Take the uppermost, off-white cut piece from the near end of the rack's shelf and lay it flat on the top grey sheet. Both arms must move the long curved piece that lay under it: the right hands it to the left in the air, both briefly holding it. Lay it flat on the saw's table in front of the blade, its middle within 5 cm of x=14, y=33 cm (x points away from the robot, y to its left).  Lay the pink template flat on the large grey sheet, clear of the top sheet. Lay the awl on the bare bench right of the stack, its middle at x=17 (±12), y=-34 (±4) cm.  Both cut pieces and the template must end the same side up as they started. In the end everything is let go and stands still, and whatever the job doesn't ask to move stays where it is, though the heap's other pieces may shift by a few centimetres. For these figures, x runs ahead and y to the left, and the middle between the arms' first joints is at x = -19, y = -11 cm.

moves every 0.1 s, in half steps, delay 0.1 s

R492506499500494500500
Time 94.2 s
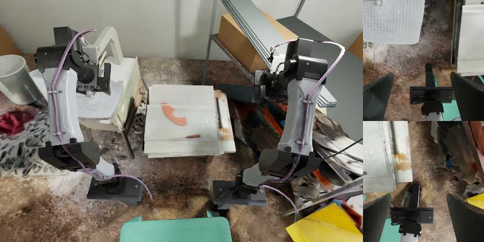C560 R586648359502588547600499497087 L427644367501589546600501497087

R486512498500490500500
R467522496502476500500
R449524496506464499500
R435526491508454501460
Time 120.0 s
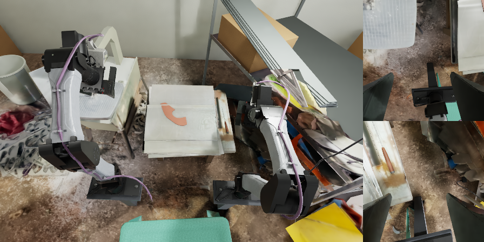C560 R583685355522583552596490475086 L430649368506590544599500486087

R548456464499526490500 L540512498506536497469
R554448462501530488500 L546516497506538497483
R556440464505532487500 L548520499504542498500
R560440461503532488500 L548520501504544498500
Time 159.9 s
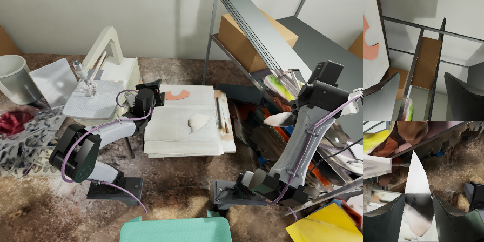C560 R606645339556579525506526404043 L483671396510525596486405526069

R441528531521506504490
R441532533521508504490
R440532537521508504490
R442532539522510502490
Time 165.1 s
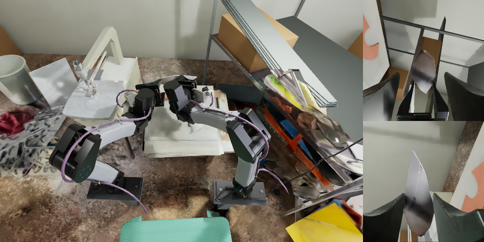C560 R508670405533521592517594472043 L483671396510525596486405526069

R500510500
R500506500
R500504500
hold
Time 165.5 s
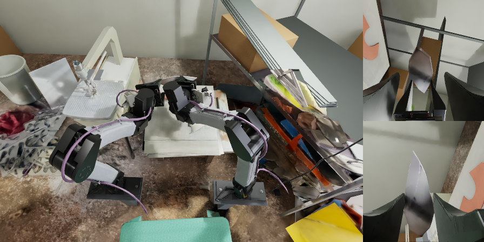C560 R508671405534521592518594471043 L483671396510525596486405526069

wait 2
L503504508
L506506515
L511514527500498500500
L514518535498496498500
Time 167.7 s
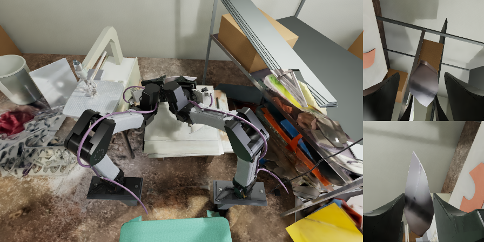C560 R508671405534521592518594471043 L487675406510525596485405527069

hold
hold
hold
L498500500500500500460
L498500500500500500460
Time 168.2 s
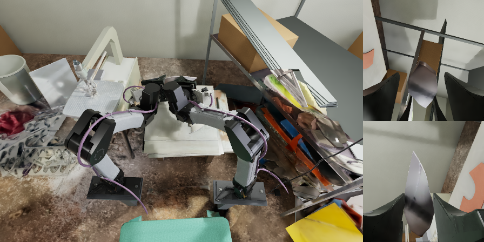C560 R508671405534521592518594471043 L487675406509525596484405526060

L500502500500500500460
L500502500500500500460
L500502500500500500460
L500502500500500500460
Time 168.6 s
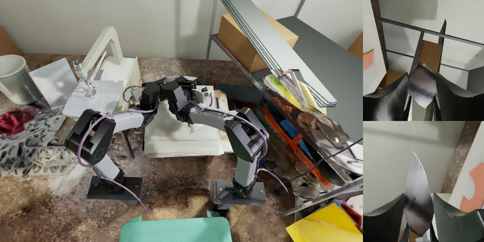C560 R508671405534521592518594471043 L487675406509525596484405526042

hold
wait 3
R500500500500498502528
R500500500500498502528
R500500500498498500524
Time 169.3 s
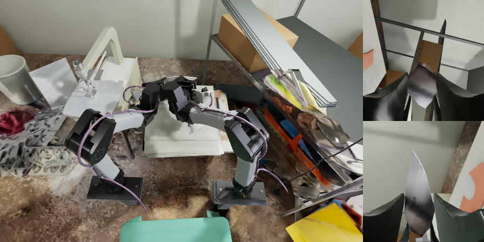C560 R508671406534521592518594472057 L487675406509525596484405526042

hold
hold
hold
hold
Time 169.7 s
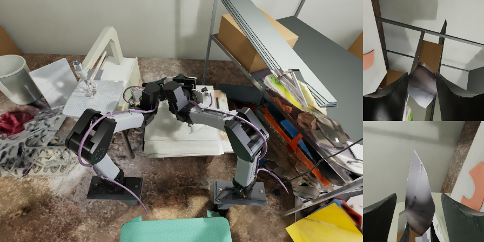C560 R507671405533522592518594471070 L487675406509525596484405526042

hold
R504496500
R503494492
R502492484
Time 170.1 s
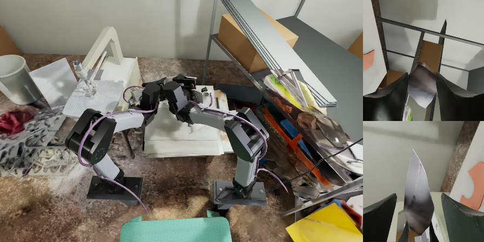C560 R507672405533522592519594471070 L487675406509525596484405526042

R504484463
R506476441
R524464429504502504500 L489500493496502500490
R544458429506506503500 L477502490492502501490
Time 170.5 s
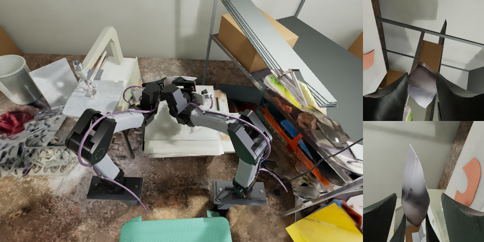C560 R507671400531524592520593469070 L487675406509526596484405527042

R550464442506508503500 L476500487492502501490
R556468445506506501500 L463492478490506499490
R562474443504506500500 L450498467482508500490
R566476440 L440502464480508500490
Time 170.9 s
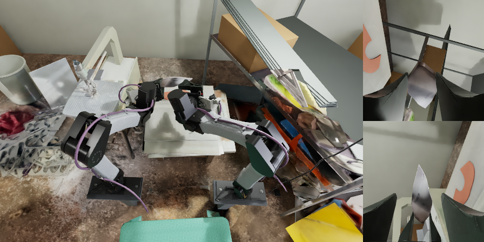C560 R514666390531523592518594470070 L480677406506533594485407533042

R553474454 L439498462480510500490
R540482465 L439504458478514500490
R533492472 L439508456476516501490
R522500479 L468504467486516500490
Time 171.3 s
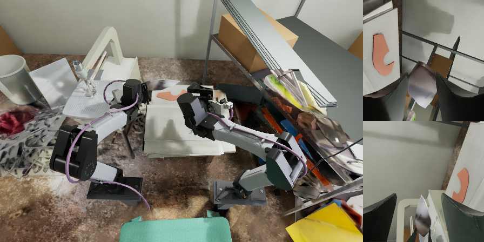C560 R522661383532523592517594471070 L465677401504546589486412546042

R515502486 L472502469486516500490
R509504491 L462506464480516500490
R509506493 L442500464478514500490
R507504493 L468480481492516499490
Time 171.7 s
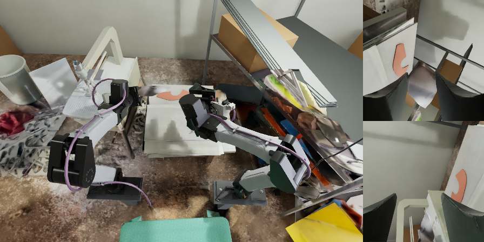C560 R523661382532523592517594471070 L455682395505559581487420559042

R507504493 L472468485494518499490
R508502495 L463474478488518501490
R506498497 L443476474484516502490
R504498498 L468470487496516500490
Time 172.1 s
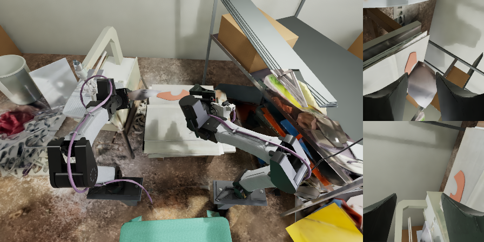C560 R524661381533522592518594471070 L444683391506569573487428569042

L468474487496518500490
L460486480486518502490
L439490477480516502490
L465490490490516501490
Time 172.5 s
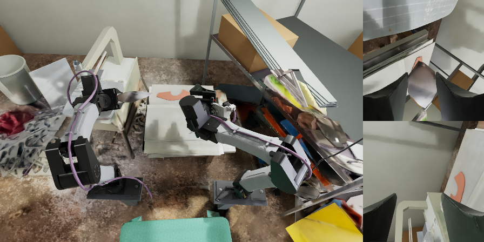C560 R524661381534522592518594471070 L434682387507575565489435575042

L465494490490518501490
L456496485482518502490
L434498483478516502490
L457496493488516503490
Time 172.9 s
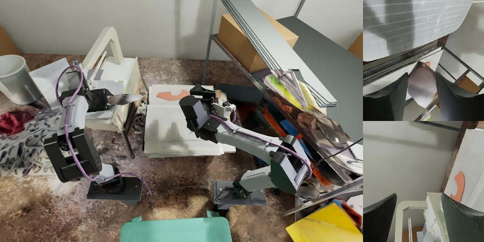C560 R524661381534522592518594471070 L424682384508583556491445583042

L457496493488516503490
L450498487482516502490
L430500486478514502490
L424504488476514505490
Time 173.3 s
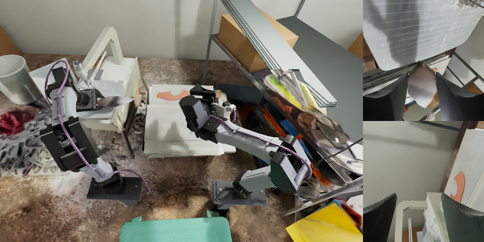C560 R524661381534522592518594471070 L414682381508589545494456589042

L420504491475516507490
L421506493475514507490
L417508495473514509490
L415510497469514509490
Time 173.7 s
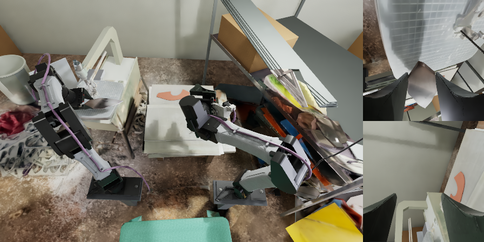C560 R524661381534522592518594471070 L401683379509595530497470595042

L426510500473512509490
L424516504469512509490
L420518507465512510490
L433534509469510509490
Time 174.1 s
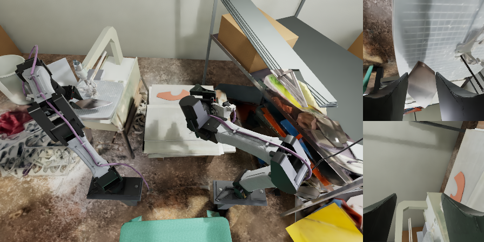C560 R524661381534522592518594471070 L388683380507599512502487599042

L447546508477508509490
L473546497482506504490
L487544495488504501490
L495538494490504499490
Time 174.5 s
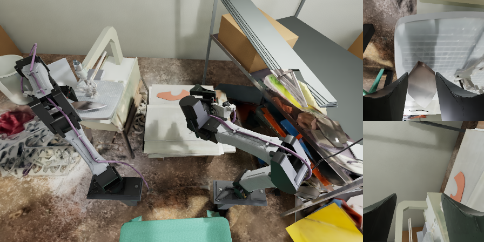C560 R524661381534522592518594471070 L381690382503600501504498600042

L501538494492502497490
L505538491489502495490
L509536491489502495490
L507528491491502495490
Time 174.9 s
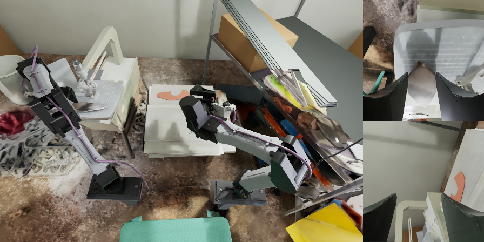C560 R524661381534522592518594471070 L379692382502600500505500600042

L509524491491502495490
L509522493493502495490
L509522493493502495490
L509522493493502495490
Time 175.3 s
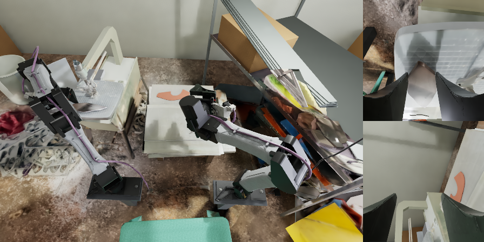C560 R524661381534522592518594471070 L380693382502600499505500600042

L508516495496502496490
L506512497496502498516
L502506500498502498516
L500504500498502500514
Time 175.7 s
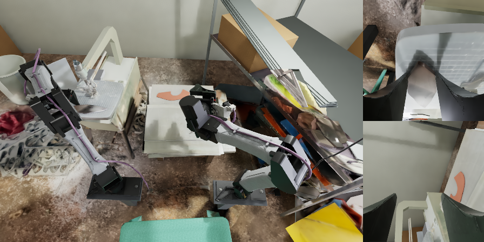C560 R524661381534522592518594471070 L380695381504600498505502600049

L500504498
L500504496
L498504496
L498498496
L498490498500502500500
L496474500502500502500
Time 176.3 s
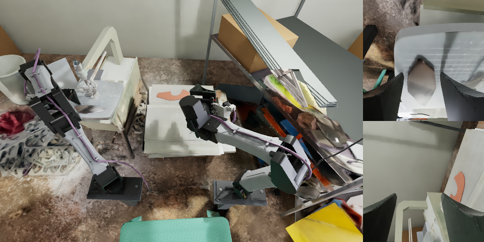C560 R524661381534522592518594471070 L380695382504600498505502600056

L496456500506500501500
L495446507510500503500
L495442513512500503500
L497446508514498502500
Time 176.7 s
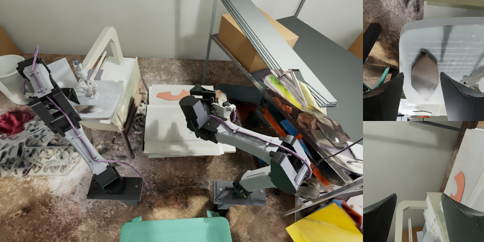C560 R524661381534522592518594471070 L381691380504600496506504600056

L496450504515494504500
L500448498516492502500
L500440496517492504500
L502432496519492504500
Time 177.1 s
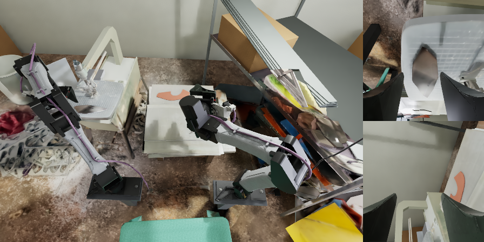C560 R524661381534522592518594471070 L380689380504600497506503600056

L504426498521492506500
L504426500521492508500
L504426500521492508500
L506428499521492506500
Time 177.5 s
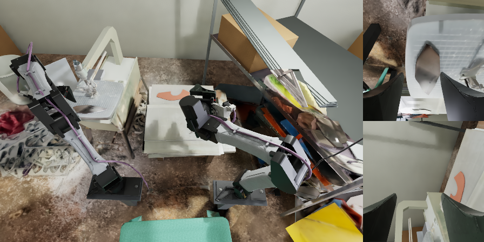C560 R524661381534522592518594471070 L379686379503600498505501600056

L506430499521492504500
L506432499521492504500
L504436504521492506500
L505438506519492506500
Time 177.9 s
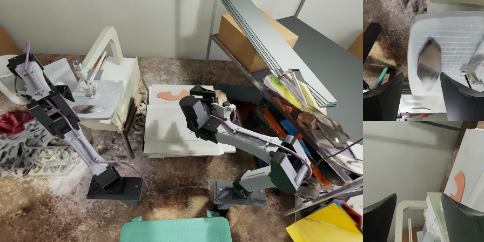C560 R524661381534522592518594471070 L379684378503600499504500600056

L507442505519494506500
L505444506519494506500
L507446505519494504500
L508446503517494504500
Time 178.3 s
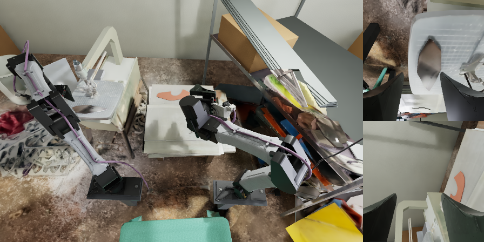C560 R524661381534522592518594471070 L379683378502600500504500600056

L504452504515494504500
L502468504510496503500
L500486504506498501500
hold
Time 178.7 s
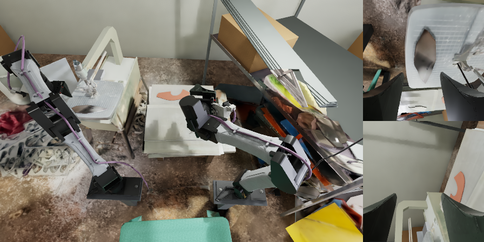C560 R524661381534522592518594471070 L380677378500600508501492600056

hold
hold
hold
hold
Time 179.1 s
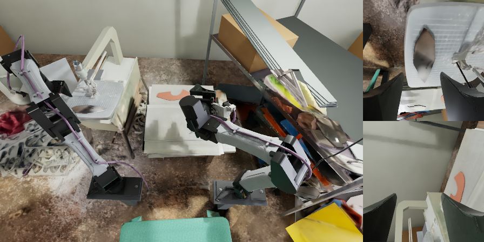C560 R524661381534522592518594471070 L380676378500600508501492600056

hold
hold
hold
hold
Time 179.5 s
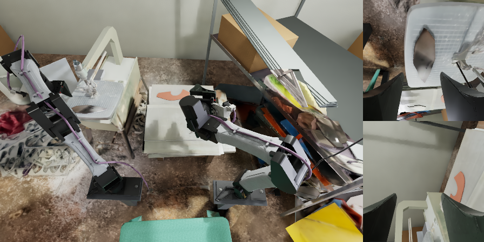C560 R524661381534522592518594471070 L380676378500600508501492600056

hold
hold
hold
hold
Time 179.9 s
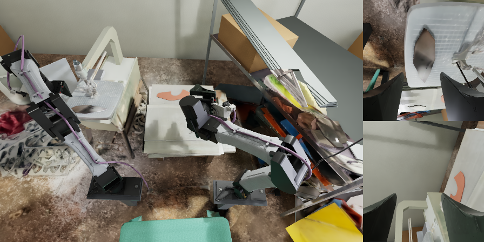C560 R524661381534522592518594471070 L380676378500600508501492600056

hold
hold
hold
hold
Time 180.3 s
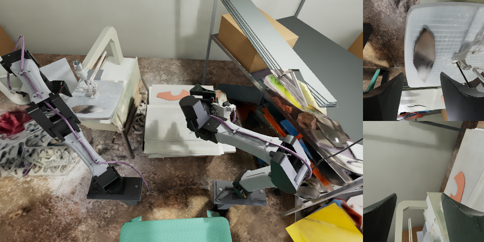C560 R524661381534522592518594471070 L380676378500600508501492600056

done
